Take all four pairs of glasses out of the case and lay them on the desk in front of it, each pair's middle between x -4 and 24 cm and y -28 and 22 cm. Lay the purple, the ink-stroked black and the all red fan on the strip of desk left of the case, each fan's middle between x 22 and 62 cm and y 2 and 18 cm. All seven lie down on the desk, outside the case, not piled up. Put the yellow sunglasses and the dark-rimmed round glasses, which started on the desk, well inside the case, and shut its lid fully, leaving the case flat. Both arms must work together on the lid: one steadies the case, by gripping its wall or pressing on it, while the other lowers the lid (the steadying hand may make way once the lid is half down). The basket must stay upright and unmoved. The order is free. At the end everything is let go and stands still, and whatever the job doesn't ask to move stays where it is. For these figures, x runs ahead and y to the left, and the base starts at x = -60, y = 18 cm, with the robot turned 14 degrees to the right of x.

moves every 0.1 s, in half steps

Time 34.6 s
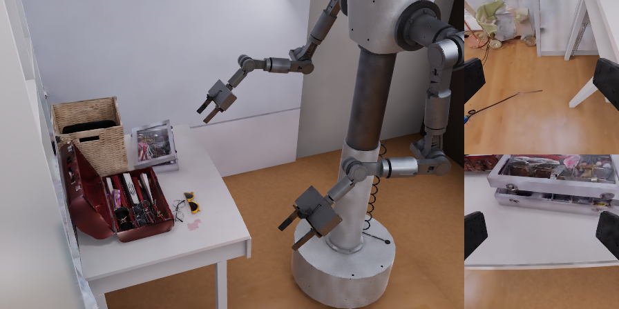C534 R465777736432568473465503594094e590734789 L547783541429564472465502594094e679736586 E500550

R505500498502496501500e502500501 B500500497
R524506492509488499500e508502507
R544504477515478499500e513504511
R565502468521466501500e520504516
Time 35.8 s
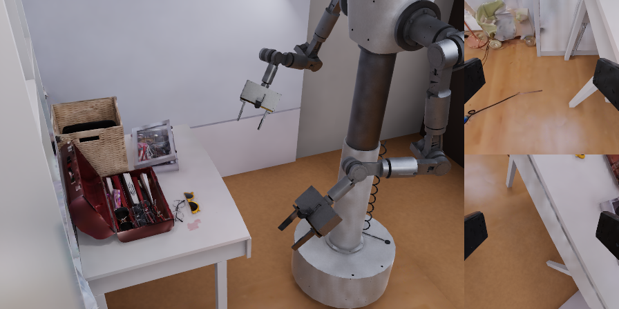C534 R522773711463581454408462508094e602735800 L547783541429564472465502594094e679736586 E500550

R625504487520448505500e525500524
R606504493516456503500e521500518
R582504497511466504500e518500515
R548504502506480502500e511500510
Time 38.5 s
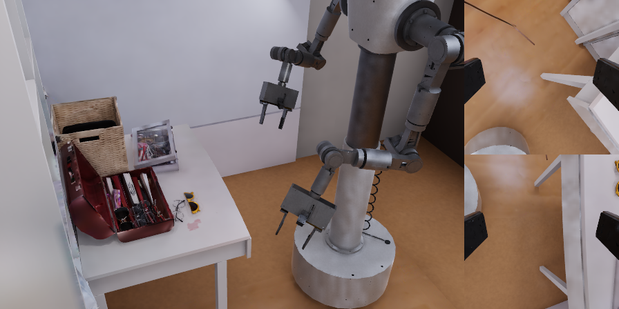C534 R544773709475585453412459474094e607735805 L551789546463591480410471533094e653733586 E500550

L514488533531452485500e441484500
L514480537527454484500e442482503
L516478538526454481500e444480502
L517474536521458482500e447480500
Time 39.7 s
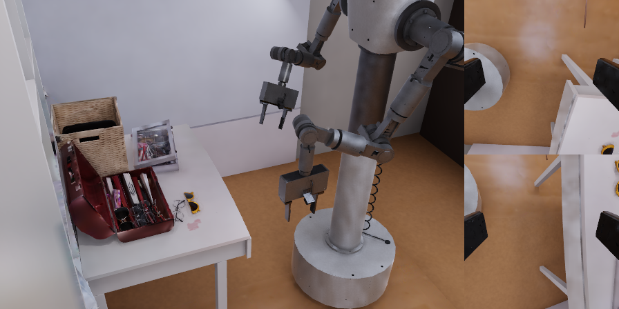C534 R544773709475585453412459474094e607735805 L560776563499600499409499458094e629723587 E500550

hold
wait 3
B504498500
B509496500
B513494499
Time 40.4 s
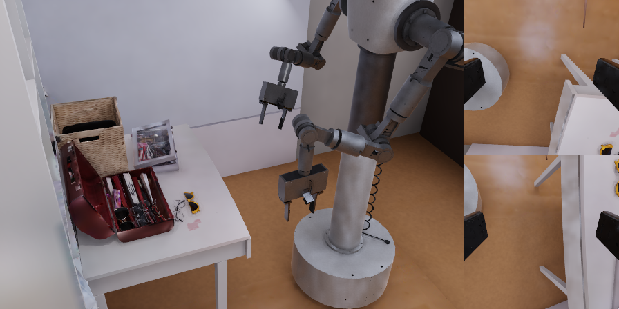C534 R544773709475585453412459474094e606735805 L559776563499600499409499458094e628723587 E500550

B516492499
B517491499
B517491499
B517490499
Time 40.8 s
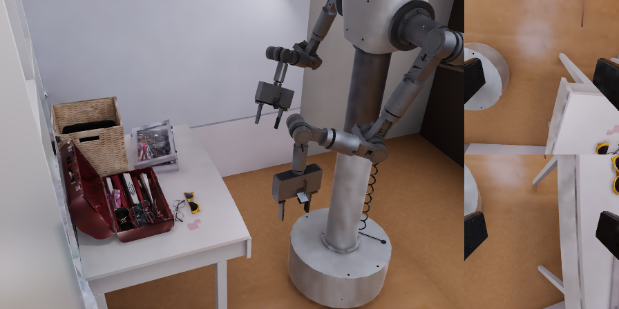C534 R538773710474585453412459474094e601735805 L554776563499600499409499458094e623723588 E500550

B517490499
B517490499
B517491499
B517491498
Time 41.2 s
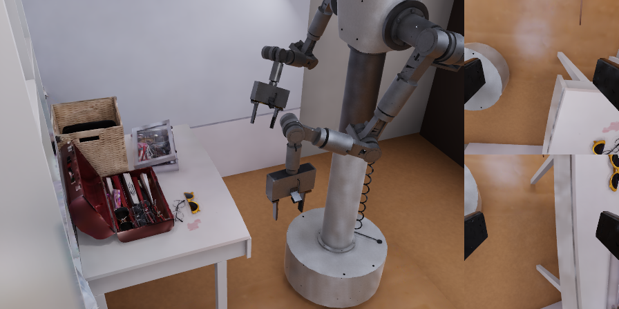C534 R533773711474585453412459474094e597735806 L549776564499600499409499458094e618723588 E500550

B517491498
B517491499
B517491499
B517491499
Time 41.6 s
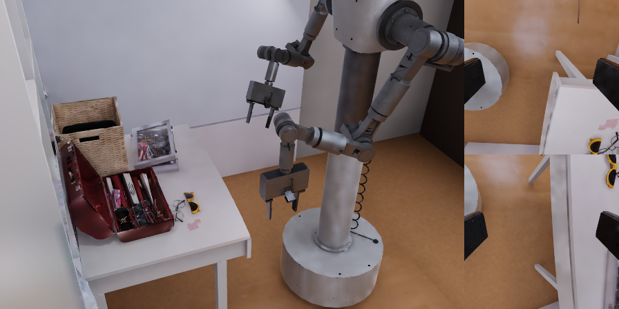C534 R529773711474585453412459475094e592735807 L544776565499600499409499458094e613723589 E500550

B516491499
B516491499
B516490498
B517490498
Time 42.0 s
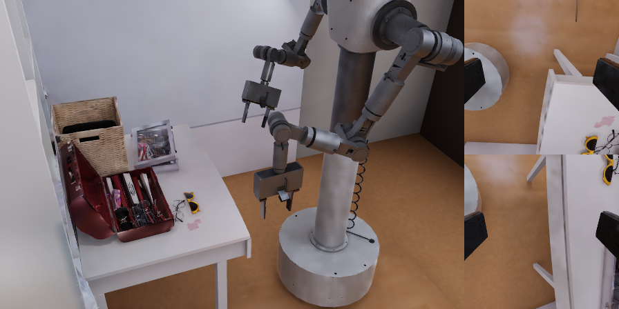C534 R524773712474585453412459475094e587735807 L539776566499600499409499459094e608723590 E500550

B517490499
B517491499
B517491499
B517491499
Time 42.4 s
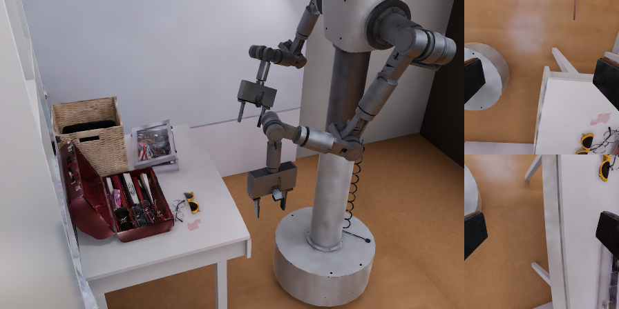C534 R519773713474585453412459475094e583735808 L533776567499600499409499459094e602723591 E500550

B517491498
B517491499
B517491498
B517491499
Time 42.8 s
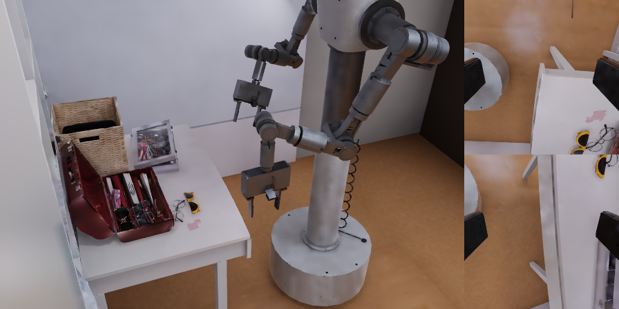C534 R514773714474585454412459475094e578735809 L528776568499600499409499459094e597723591 E500550

B517490499
B517490499
B517490499
B517491498
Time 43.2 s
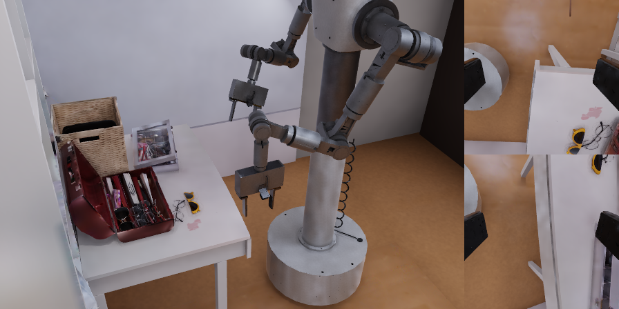C534 R509773715474585454412459475094e573735810 L523776569499600499409499459094e592723592 E500550

B517491498
B517491498
B517491499
B517491499
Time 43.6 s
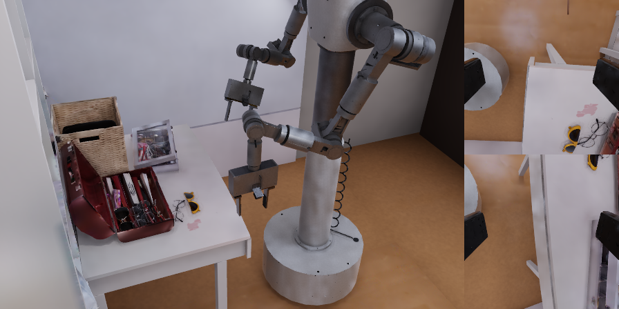C534 R504773716474585454412459476094e569735811 L518776570499600499409499459094e587723593 E500550

B517491499
B517491499
B517490499
B517490499
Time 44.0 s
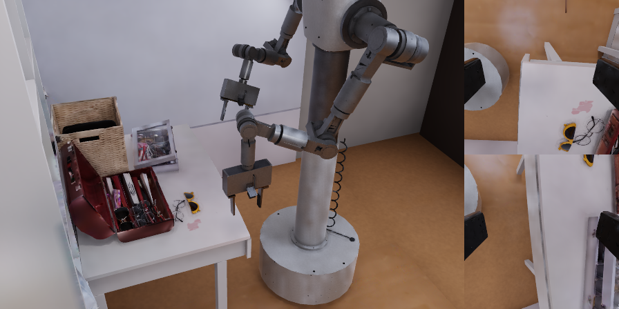C534 R500773717474585454412459476094e564735811 L513776571499600499409499460094e582723594 E500550

B517490499
B517491498
B517491498
B516491499
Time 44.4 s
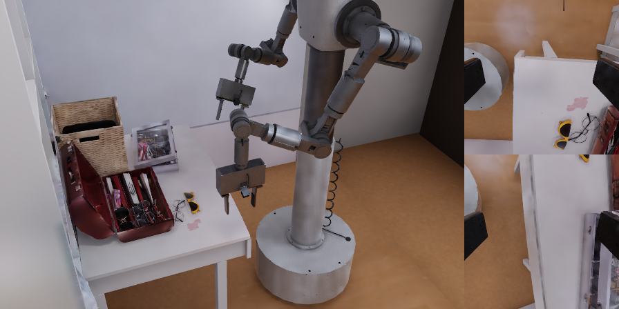C534 R495773718473585454412459476094e560735812 L507776572499600499408499460094e577723594 E500550

B516491499
B516491499
B517491499
B517491499
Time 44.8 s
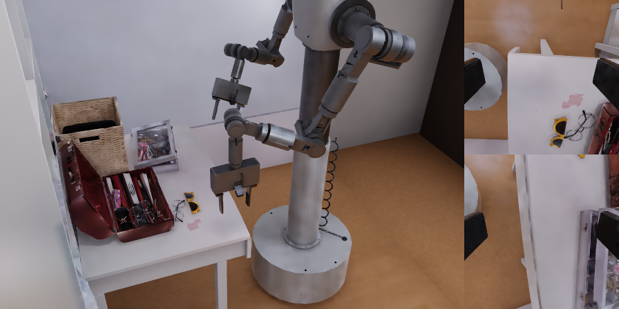C534 R490773719473585454412459476094e555735813 L502776573499600499408499460094e572723595 E500550

B517490498
B517490498
B517490499
B517491499
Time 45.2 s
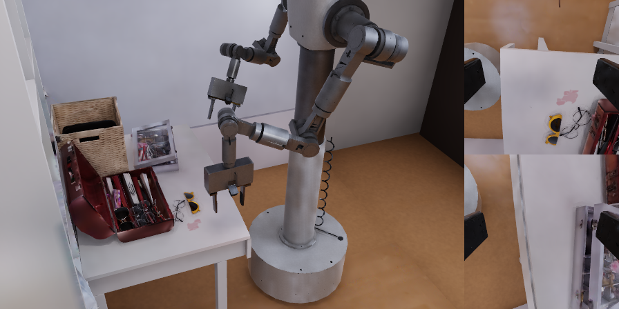C534 R486773720473585454412459477094e551735814 L498776574499600499408499460094e567723596 E500550

B517491499
B517491499
B517491499
B517491498
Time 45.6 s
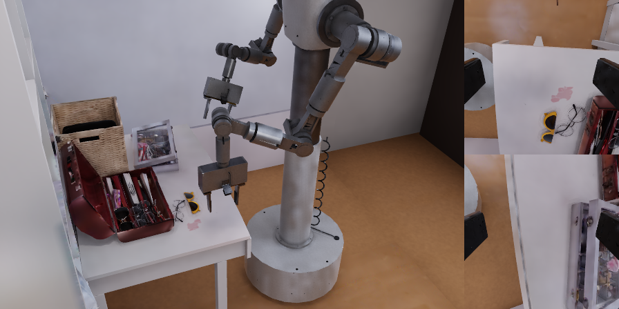C534 R480773721473585454412459477094e546735815 L492776575499600499408499460094e562723597 E500550

B517491498
B517491498
B517490499
B517490499
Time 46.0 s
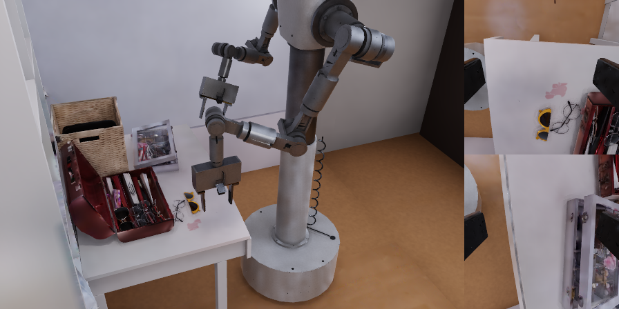C534 R476773722473585454412459477094e541735816 L487776576499600499408499461094e556723598 E500550

B517490499
B517491499
B517491499
B517491499
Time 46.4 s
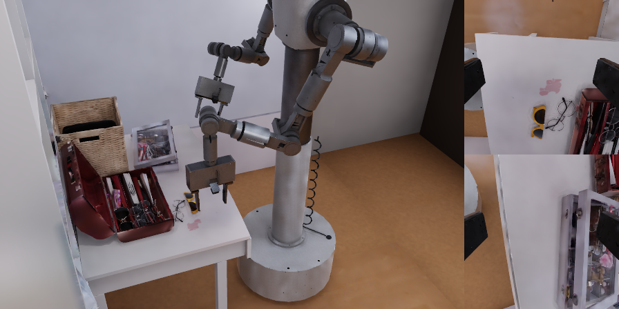C534 R471773723473585454412459477094e537735817 L482776577499600499408499461094e551723599 E500550

B517491499
B517491499
B517491498
B517491498
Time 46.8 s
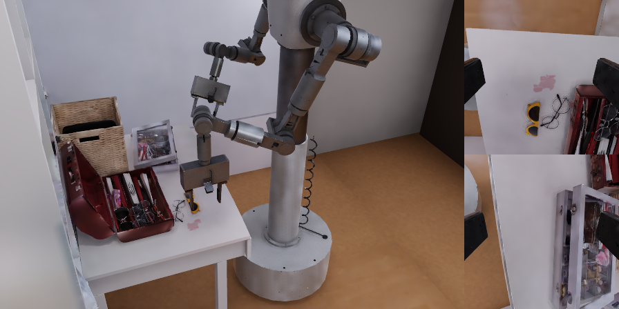C534 R466773724473585454411459477094e532735817 L476776578499600499408499461094e546723599 E500550

B517490499
B517490499
B517490499
B517491498
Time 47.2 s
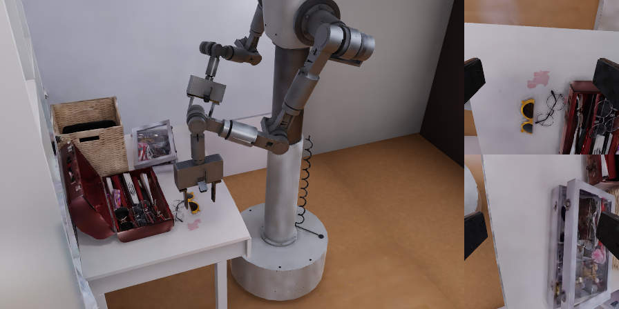C534 R461773725473585454411459478094e527735818 L471776579499600499408499461094e541723600 E500550

B517491498
B517491499
B517491499
B517491499
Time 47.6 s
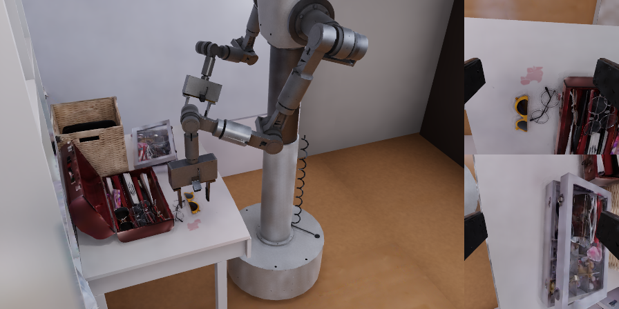C534 R456773726473585454411459478094e523735819 L466776580499600499408499461094e536723601 E500550

B516491499
B516491499
B516491499
B517491498
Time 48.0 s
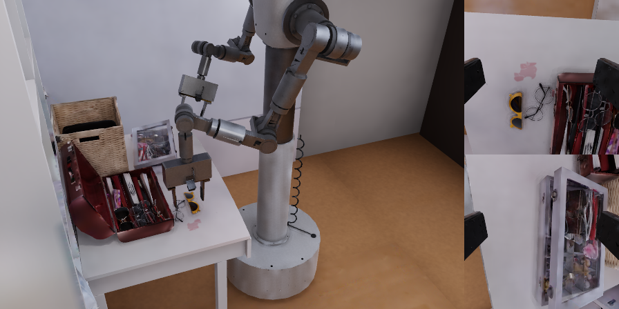C534 R452773727473585454411459478094e518735820 L461776581499600499408499462094e531723602 E500550

B517490498
B517490499
B517490499
B517491499
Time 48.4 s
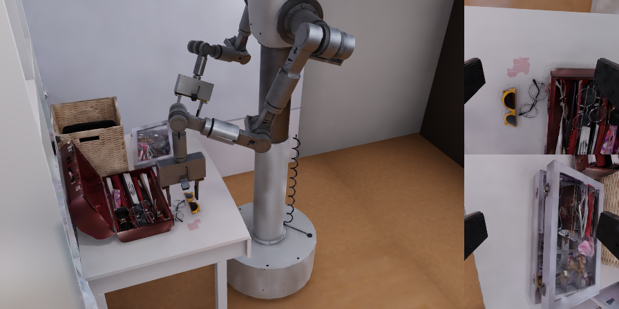C534 R447773729472585454411459478094e514735821 L456776582499600499408499462094e526723603 E500550

B517491499
B517491498
B517491498
B517491499
